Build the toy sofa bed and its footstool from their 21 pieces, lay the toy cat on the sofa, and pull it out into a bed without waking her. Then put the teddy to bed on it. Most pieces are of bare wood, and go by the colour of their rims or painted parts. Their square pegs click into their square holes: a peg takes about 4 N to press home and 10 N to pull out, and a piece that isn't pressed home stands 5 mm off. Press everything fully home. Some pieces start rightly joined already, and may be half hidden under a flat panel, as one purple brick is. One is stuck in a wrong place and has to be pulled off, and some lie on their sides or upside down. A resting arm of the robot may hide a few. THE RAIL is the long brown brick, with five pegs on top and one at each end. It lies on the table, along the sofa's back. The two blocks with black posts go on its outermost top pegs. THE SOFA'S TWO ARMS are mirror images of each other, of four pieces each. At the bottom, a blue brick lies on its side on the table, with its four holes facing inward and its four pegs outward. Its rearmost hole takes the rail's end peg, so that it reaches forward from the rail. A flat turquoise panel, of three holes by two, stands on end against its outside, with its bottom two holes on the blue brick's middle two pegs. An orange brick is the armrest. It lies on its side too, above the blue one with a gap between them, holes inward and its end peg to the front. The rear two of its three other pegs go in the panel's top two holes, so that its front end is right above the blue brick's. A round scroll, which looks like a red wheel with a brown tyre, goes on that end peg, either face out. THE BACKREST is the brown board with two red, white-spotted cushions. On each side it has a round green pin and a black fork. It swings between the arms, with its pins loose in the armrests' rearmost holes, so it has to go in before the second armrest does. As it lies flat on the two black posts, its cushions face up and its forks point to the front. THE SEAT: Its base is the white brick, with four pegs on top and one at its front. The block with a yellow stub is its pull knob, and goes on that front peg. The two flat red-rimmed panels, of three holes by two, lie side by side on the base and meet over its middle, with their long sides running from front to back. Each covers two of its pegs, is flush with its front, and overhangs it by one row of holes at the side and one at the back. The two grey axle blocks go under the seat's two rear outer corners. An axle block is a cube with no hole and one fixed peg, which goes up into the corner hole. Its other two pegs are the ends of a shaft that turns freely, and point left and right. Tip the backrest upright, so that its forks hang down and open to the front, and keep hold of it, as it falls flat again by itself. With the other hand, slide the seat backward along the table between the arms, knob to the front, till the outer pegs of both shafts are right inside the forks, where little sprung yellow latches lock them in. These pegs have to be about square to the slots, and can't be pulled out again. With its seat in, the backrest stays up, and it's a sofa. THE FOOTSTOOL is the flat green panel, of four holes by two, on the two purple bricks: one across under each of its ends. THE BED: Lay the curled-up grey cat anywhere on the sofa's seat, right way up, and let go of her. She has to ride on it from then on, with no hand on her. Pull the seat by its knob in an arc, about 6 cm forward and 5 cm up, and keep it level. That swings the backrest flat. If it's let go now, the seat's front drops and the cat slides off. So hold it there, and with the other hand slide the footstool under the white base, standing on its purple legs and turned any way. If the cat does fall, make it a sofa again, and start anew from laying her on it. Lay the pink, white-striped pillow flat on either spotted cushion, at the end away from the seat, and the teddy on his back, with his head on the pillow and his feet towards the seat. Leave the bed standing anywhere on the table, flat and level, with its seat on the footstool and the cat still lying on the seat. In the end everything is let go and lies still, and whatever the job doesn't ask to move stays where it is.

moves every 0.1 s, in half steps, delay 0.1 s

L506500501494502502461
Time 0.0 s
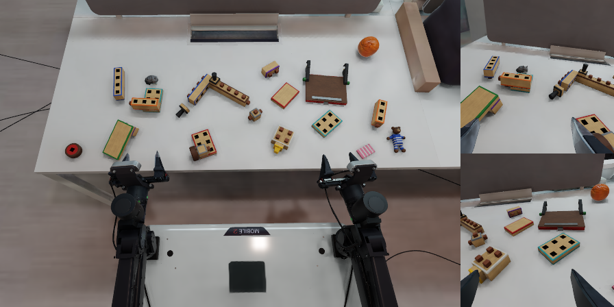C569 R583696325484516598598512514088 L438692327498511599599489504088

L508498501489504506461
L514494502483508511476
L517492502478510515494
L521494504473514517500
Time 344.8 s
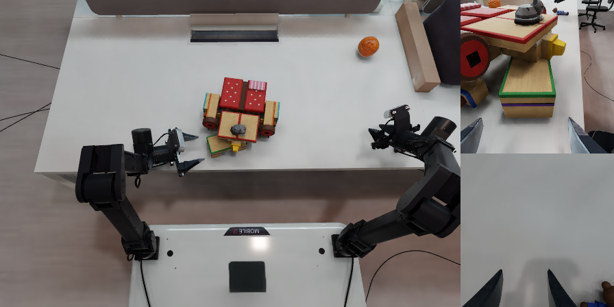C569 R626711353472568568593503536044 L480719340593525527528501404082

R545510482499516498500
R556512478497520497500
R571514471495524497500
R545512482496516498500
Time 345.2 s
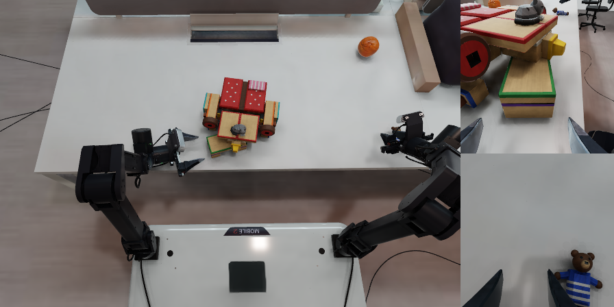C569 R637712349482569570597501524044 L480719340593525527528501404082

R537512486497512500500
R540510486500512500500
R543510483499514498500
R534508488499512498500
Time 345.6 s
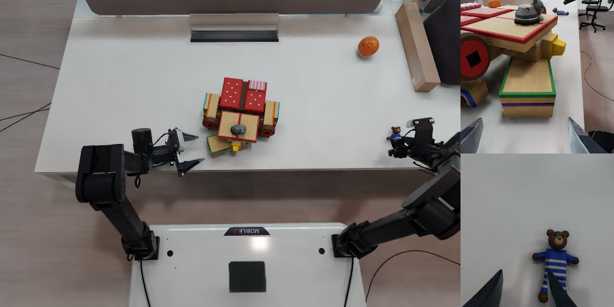C569 R645714345489570570599500515044 L480719340593525527528501404082

R528508490499510498500
R519506495500506500500
R516510497500506500500
R513514500
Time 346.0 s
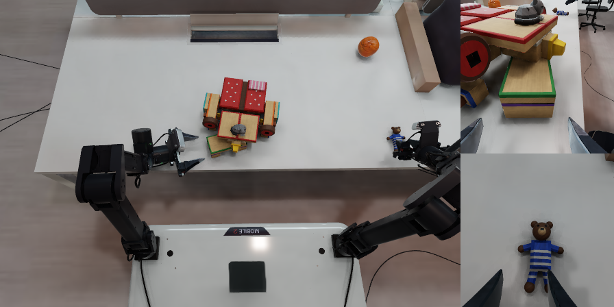C569 R649714343493571570599499511044 L480719340593525527528501404082

R514516499500506500500
R513518497498506501500
R514516499498506501500
R512514498
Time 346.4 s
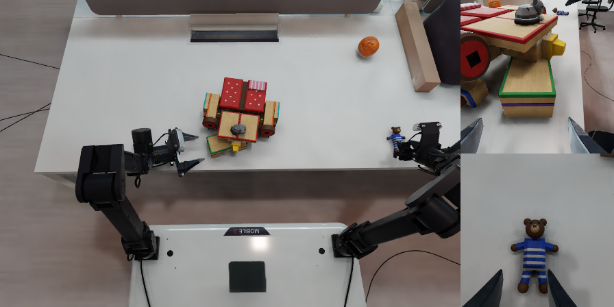C569 R651716343495571570600499508044 L480719340593525527528501404082

R509510498
R504506499
R503506500
R503506500
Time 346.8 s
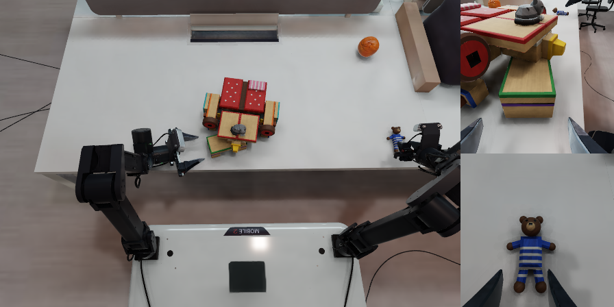C569 R652717343496571570600499507044 L480719340593525527528501404082

R503506500
R502504499
hold
hold
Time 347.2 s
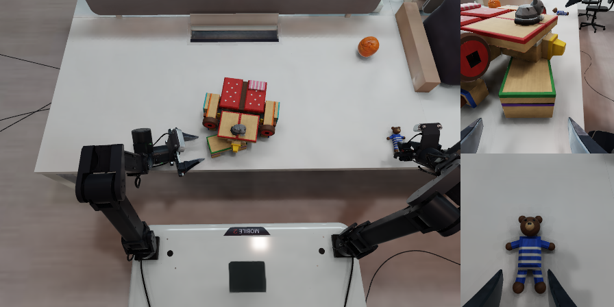C569 R652718343496571570600499507044 L480719340593525527528501404082

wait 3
R501514507500502500500
R500526516
R500522513500504500500
R501514514
R503514516
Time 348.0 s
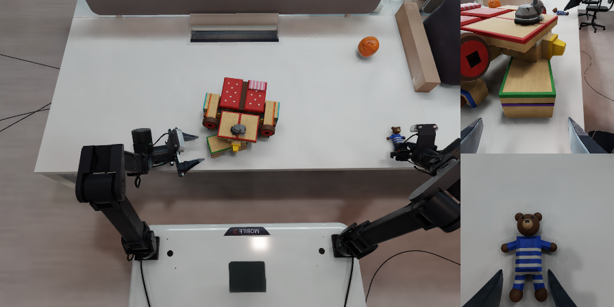C569 R652722345497571570600500505044 L480719340593525527528501404082

R498516514
R499512511
R500510510
R500508510
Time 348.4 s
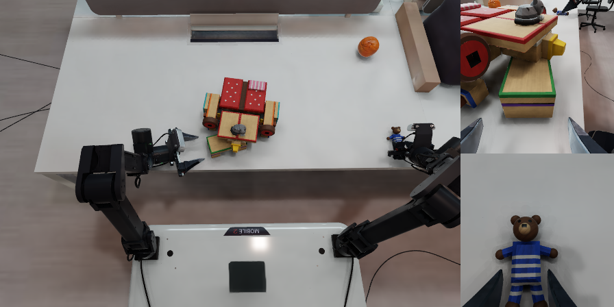C569 R652725347497571570600500504044 L480719340593525527528501404082

R500510510
R500510510
R501506507
R499500506
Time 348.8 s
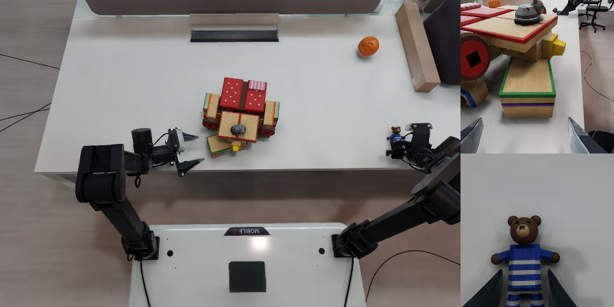C569 R652727348497571570600500504044 L480719340593525527528501404082

hold
hold
hold
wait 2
R501500502500500500460
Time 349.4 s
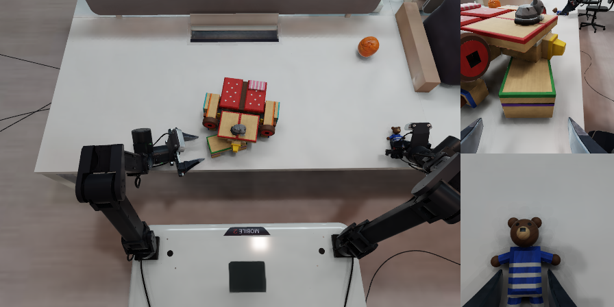C569 R652727349497571570600500504044 L480719340593525527528501404082

R501500502500500500460
R500500500500500500472
R500500500500500500474
R500500500500500500474
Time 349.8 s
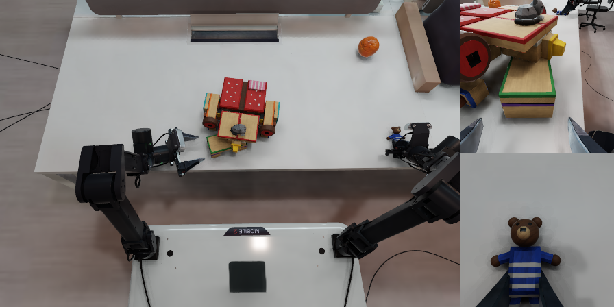C569 R652727349497571570600500504028 L480719340593525527528501404082

R500500500500500500474
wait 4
R498480501
R494460502
R469450509
R446454515
R446470513
